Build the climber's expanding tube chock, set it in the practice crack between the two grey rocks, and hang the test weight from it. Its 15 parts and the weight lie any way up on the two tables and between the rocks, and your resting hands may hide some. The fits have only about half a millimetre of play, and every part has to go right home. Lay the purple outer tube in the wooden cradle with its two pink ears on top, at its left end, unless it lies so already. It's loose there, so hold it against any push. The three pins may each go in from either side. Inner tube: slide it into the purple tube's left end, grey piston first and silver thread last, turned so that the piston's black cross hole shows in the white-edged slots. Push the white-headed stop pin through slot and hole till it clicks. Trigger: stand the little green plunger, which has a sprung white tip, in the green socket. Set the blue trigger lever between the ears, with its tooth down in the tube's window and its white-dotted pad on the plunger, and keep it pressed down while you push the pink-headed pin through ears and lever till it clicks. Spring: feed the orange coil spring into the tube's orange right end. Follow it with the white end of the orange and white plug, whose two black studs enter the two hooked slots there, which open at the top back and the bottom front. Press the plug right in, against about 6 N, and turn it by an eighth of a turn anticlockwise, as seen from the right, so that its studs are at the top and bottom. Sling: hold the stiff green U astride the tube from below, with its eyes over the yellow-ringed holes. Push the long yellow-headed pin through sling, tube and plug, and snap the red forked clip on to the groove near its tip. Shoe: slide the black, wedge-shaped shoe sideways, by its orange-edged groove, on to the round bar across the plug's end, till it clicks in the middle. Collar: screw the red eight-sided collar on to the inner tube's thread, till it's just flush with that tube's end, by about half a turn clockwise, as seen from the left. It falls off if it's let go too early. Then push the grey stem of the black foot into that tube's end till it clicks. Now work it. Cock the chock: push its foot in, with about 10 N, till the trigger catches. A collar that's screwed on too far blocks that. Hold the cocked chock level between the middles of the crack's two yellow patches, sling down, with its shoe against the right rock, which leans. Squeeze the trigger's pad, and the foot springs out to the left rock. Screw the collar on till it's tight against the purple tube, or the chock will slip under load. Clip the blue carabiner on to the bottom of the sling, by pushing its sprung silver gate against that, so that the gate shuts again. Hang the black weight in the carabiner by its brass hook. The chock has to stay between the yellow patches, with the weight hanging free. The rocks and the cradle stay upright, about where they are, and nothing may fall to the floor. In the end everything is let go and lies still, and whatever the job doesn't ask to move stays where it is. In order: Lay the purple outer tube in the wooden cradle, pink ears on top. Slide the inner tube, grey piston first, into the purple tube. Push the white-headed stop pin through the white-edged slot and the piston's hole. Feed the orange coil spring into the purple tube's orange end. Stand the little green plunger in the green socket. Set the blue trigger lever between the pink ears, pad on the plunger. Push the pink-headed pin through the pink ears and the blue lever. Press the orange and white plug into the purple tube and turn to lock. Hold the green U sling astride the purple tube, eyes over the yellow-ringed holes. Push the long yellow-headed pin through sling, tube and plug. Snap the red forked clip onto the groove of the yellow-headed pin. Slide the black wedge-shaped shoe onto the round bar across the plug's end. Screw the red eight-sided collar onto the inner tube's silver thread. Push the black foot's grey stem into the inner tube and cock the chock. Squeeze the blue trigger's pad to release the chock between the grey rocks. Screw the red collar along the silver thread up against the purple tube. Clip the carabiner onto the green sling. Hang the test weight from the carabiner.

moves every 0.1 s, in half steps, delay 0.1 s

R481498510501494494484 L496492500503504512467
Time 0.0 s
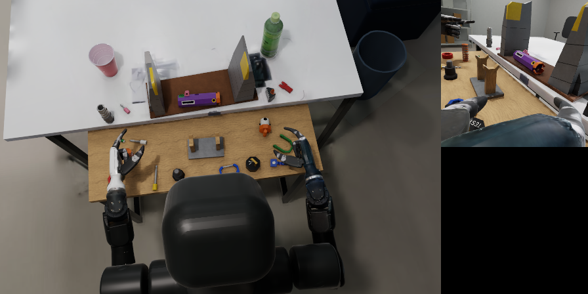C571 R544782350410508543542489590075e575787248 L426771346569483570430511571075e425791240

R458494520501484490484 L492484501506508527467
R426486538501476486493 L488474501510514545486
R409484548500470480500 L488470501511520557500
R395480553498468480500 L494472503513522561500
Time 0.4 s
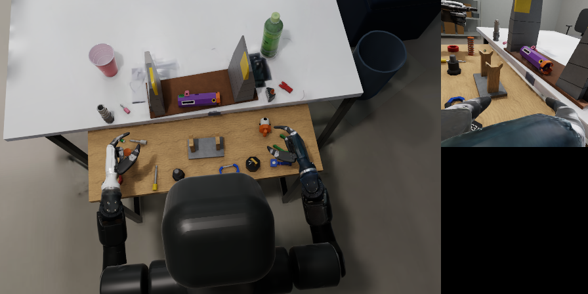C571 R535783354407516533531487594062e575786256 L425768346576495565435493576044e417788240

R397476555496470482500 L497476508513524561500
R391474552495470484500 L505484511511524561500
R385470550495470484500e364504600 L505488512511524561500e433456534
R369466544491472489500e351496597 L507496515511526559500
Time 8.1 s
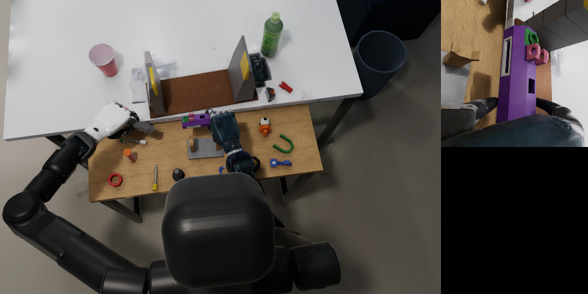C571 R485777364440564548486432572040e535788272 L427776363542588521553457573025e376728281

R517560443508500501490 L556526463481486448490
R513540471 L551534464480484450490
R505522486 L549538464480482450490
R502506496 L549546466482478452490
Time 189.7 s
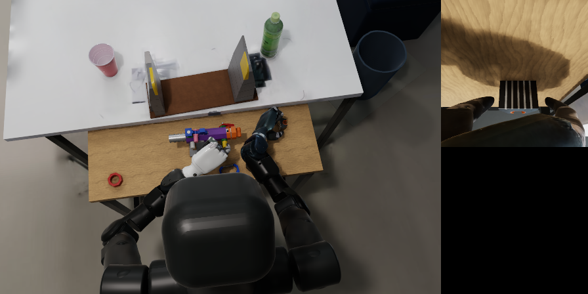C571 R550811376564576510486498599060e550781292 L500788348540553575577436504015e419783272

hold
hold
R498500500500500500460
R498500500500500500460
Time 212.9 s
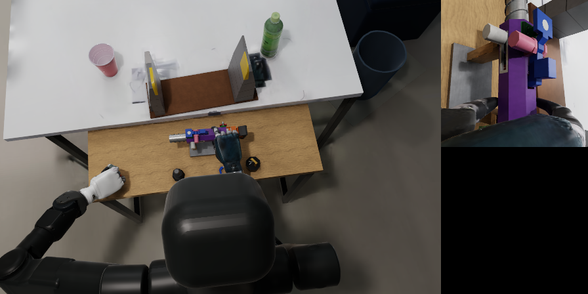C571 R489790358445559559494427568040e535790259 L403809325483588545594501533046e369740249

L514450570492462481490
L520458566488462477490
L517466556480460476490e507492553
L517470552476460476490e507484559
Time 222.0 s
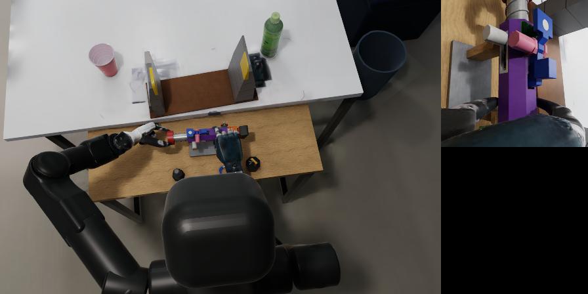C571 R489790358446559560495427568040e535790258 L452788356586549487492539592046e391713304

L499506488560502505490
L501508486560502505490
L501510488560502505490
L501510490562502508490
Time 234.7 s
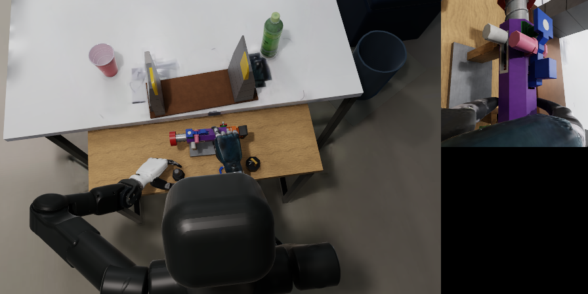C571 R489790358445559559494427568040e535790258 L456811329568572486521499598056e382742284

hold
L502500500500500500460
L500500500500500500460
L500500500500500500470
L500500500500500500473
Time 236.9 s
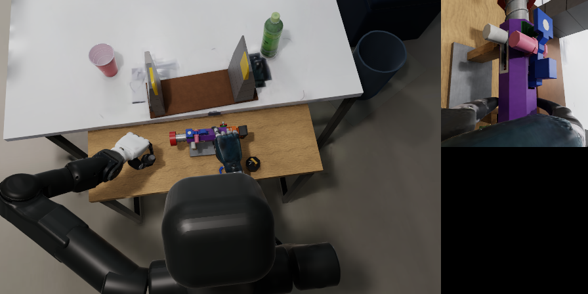C571 R489790358445559559494427568040e535790258 L435789338517597483542508591031e379713289

L518520506539512530490e488690431
L514540503544498528490
L510550499544490528490
L509560487530484529490
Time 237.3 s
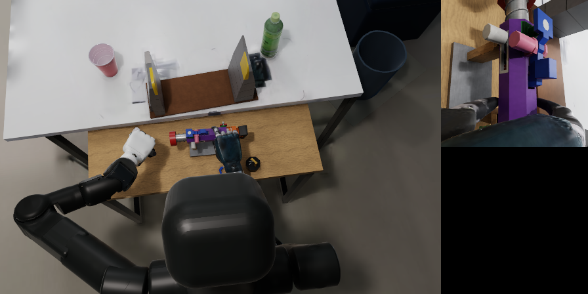C571 R489790358445559559494427568040e535790258 L436789344488598517549491587031e379737282

L495560488523480536490e557616473
L483554488514478539490
L474556482506474541490
L464548479500472546490e582620435
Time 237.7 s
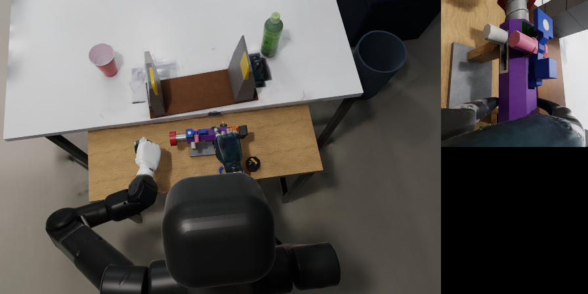C571 R489790358445559559494427568040e535790258 L434796344463588531541486590031e388758277

L460540480496472546490e612646398
L459548460489464537490
L460550454484464539490
L473540467489474529490
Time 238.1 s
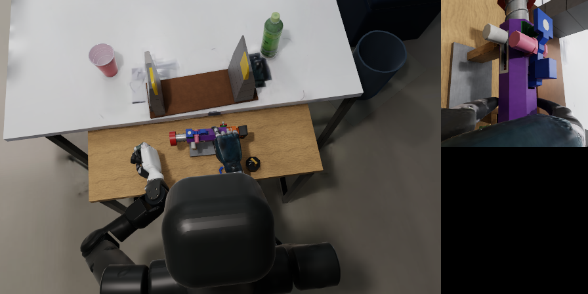C571 R489790358445559559494427568040e535790258 L425803341427565519525499597031e407780264

L482538476492482517490
L487522487495492510490e530516481
L493510493498496504490e517510486
L497504494
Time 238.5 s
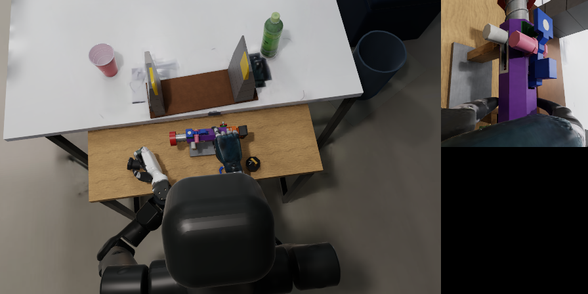C571 R489790358445559559494427568040e535790258 L422808338418556509515505599031e417786259

L496502496
L496500498
L494500497
hold
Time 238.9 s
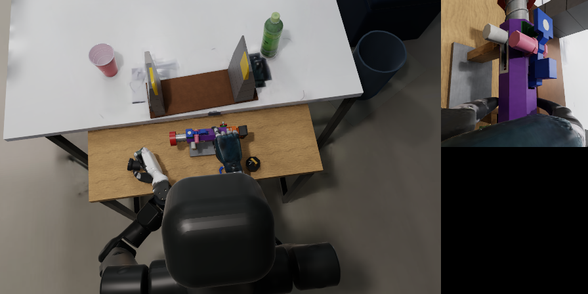C571 R489790358445559559494427568040e535790258 L422808338418556509514505599031e418787259

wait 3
L500506500
L502512500
L504516498
L506516499e520510484
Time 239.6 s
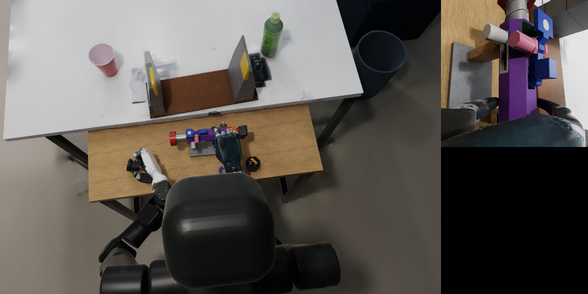C571 R489790358445559559494427568040e535790258 L421809337417556508513505599031e418787258

L504516500e522510484
L504518496
L502510498
hold
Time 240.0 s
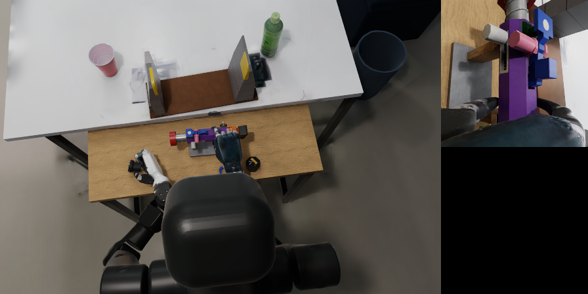C571 R489790358445559559494427568040e535790258 L421812337417555508514506599031e421788256

hold
hold
L502500500500500498524
L502500500500500498524
L500500500500500498515
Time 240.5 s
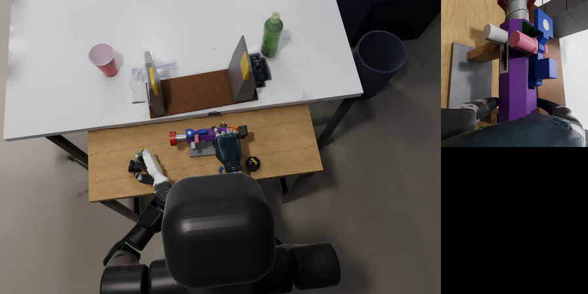C571 R489790358445559559494427568040e535790258 L421812337417556508513505599037e421788256

L502500500500500500505
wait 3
L496498498
L492496495
L494498495
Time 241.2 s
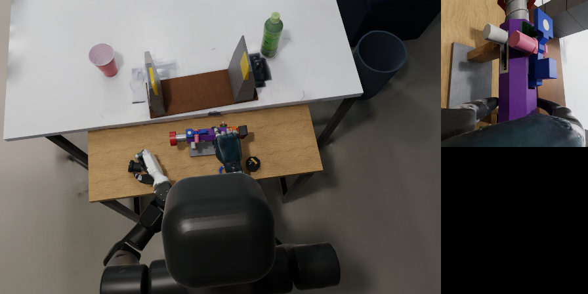C571 R489790358445559559494427568040e535790258 L422812337418556508514505599044e421788256

L494500497
hold
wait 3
L502478496501500492500
L507458495503500486500
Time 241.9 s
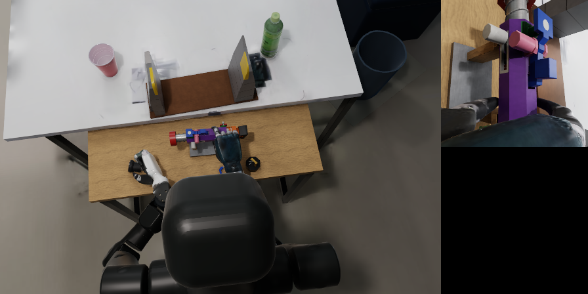C571 R489790358445559559494427568040e535790258 L421812337418557508514505599044e420788256

L504436500509508471500
L501432506510514455500
L503430510510516453500
L513436511506518452500
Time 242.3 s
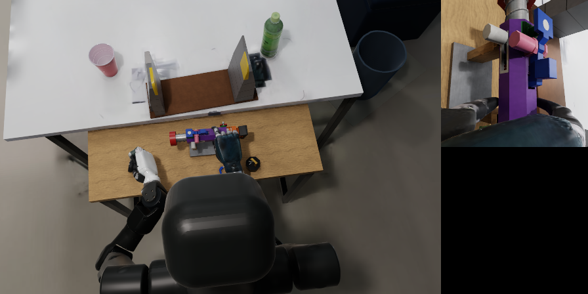C571 R489790358445559559494427568040e535790258 L423801337436576515521498598044e415786255

L518454506494516451500
L512466501484510452500e439460535
L494484497474498455500e432452540
L478494498470492459500
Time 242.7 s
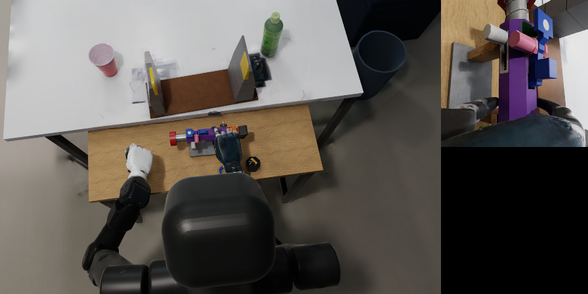C571 R489790358445559559494427568040e535790258 L429796335472595511530498595044e405781258

L469506509472486455500
L462514517476484452500e437448506
L456532516488484451500e442458477
L443546511496484457500
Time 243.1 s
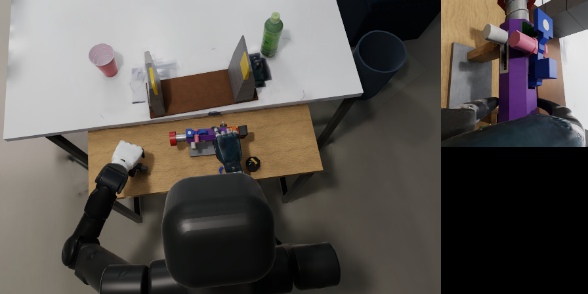C571 R489790358445559559494427568040e535790258 L426797337508599493525505597044e395773261

L456556496495486469500
L475556490496490480500
L491534493499496490500e496500482
L498516496e493496493
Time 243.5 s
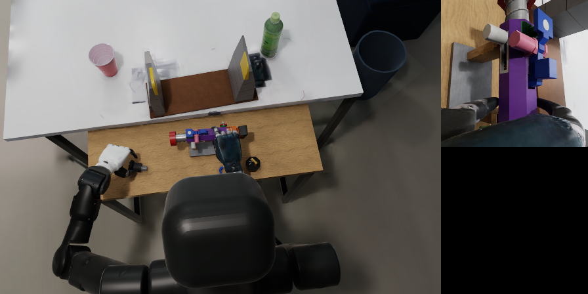C571 R489790358445559559494427568040e535790258 L419806338528596493518502598044e390771255

L498506498
L500500500
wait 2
L502508500500500500505
L504514498500500500505
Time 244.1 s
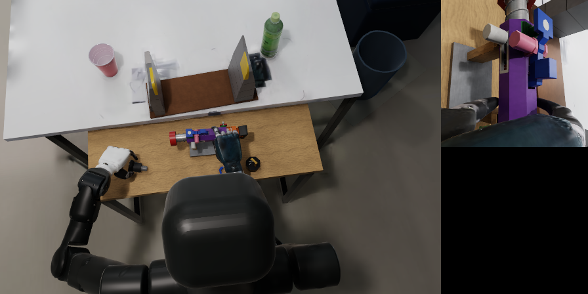C571 R489790358445559559494427568040e535790258 L419807337529595493518502598045e390771254

L506518497
L506514499
L504514496e494494499
L502516498e492492499
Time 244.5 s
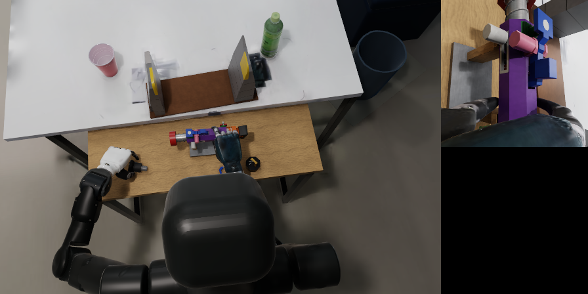C571 R489790358445559559494427568040e535790258 L420809337530595493518501598046e390771254

L500518496
L500512498
L502506498
L500502500
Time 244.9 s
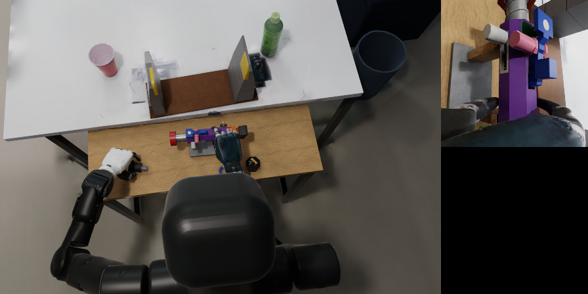C571 R489790358445559559494427568040e535790258 L420811337529595493518502598046e390771253

hold
hold
L500502500500502500460
L500502500500502500460
L500500500500500500472
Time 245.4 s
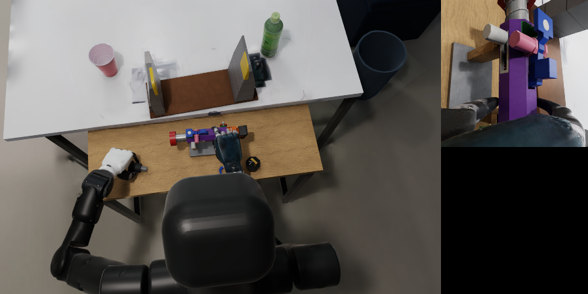C571 R489790358445559559494427568040e535790258 L420812337529595493518502598031e390771253

L500500500500500500472
L500500500500500500472
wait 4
L503476506506498499490
L505452512510496497490
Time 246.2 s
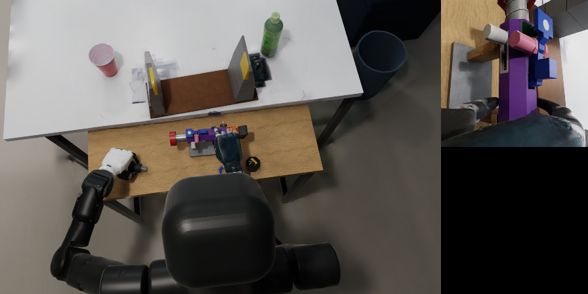C571 R489790358445559559494427568040e535790258 L420811337530595493518501598031e390771253

L526444528529496493490
L540446542545494490490
L549456539551494489490
L549464535549492488490
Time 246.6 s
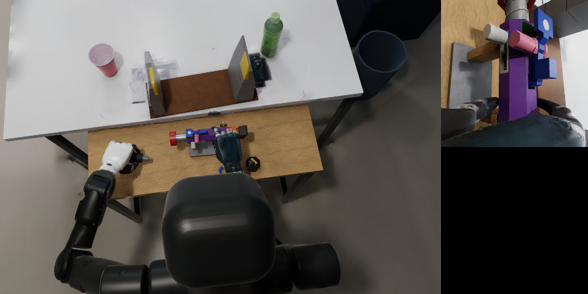C571 R489790358445559559494427568040e535790258 L425801344533593517514478596031e393774251

L541466532547490488490
L539462532549490488490
L542464528547490488490
L546470524545490488490
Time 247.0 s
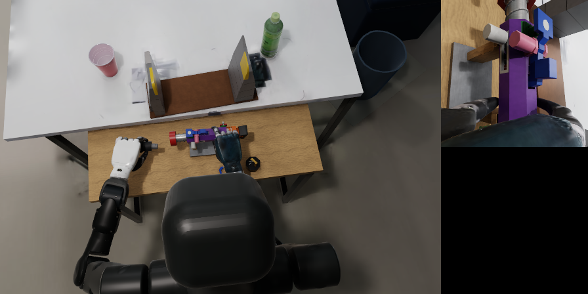C571 R489790358445559559494427568040e535790258 L433792351536578551507444582031e404782247

L547480516533494491490
L545488510521498494490
L526492504510500497490
L508498501
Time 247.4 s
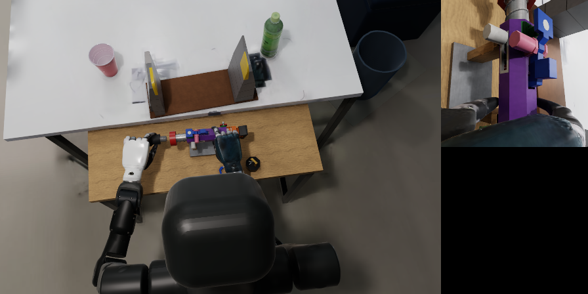C571 R489790358445559559494427568040e535790258 L441787354537564567501427568031e414787246

hold
hold
hold
L504500498500494500490
L509500495500488498490
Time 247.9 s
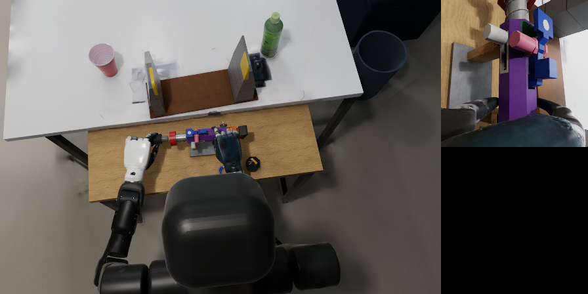C571 R489790358445559559494427568040e535790258 L441787354537563568501427568031e415787246

L517500493500494496490
L520498496
L514498501
L510498505
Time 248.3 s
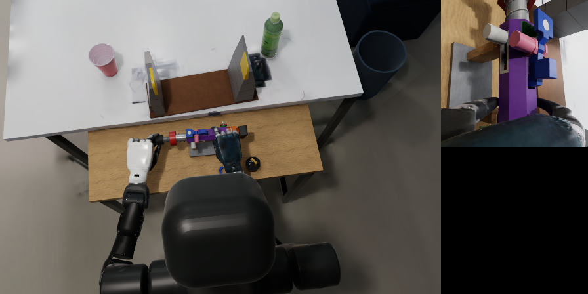C571 R489790358445559559494427568040e535790258 L443788353535563570497426568031e418789245

L512498503e520506502
L512496501e522508500
L512496501
L514496501
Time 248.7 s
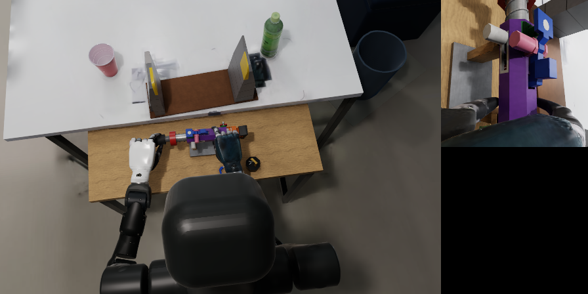C571 R489790358445559559495427568040e535790258 L444788353534563570497427568031e421790246

L512496501
L508496501
L508496501
L508494501
L508496501
L508496501
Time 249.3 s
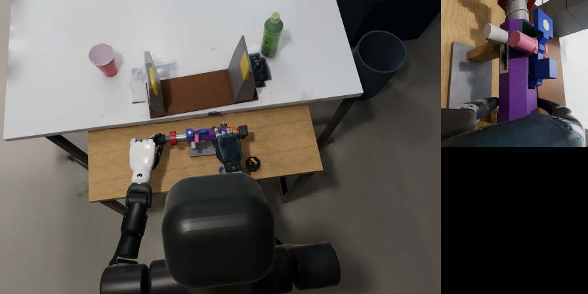C571 R489790358445559559495427568040e535790258 L445788353534563570497427568031e422790246

L508496501
L506496501
L506496499
L504496498
L504498498
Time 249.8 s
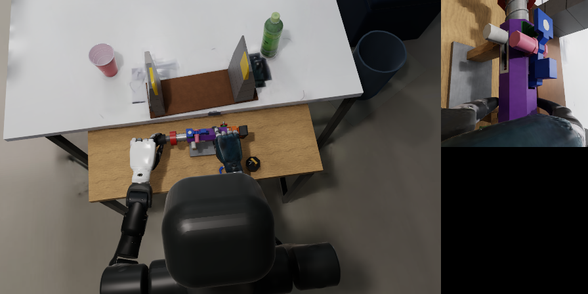C571 R489790358445559559495427568040e535790258 L445788354534563570496427568031e422790246

hold
hold
hold
hold
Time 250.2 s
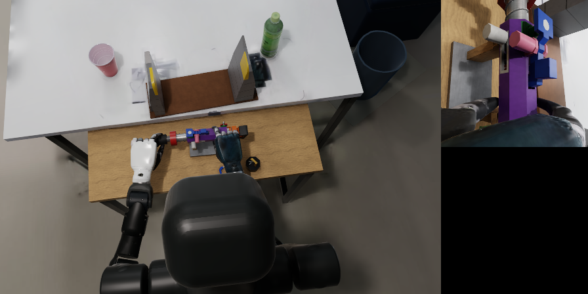C571 R489790358445559559495427568040e535790258 L446788353534563569497427568031e422790246

hold
R496502500 L510500503
R492502499 L524500504
R488500499 L530502505
R484498499 L528504505
R482498498 L532504503
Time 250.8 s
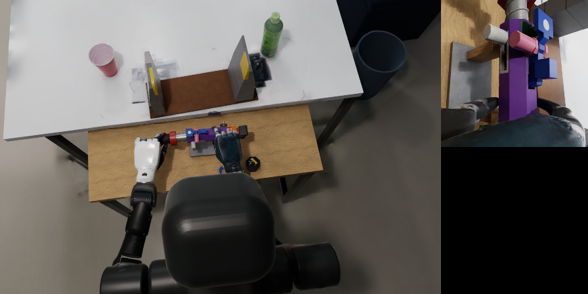C571 R489790358446559560495427568040e534790258 L448788354533563570497427568031e425791246

R482498496 L540504504
R482498496 L534504503e532506503
R480498496 L532504501e532506503
R480498496 L532506501
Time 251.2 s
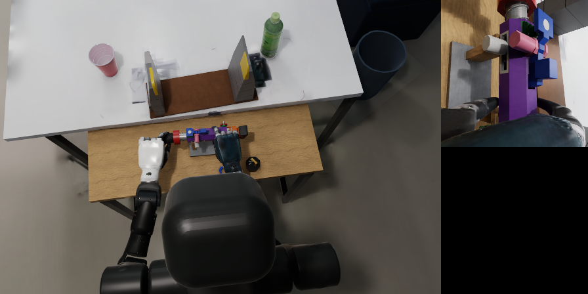C571 R489790359447559561496427568041e534790258 L451788355532563571497426567031e429791247

R478498496 L534506501
R480498496 L528504501
R478500496 L530506501
R478500496 L534504501
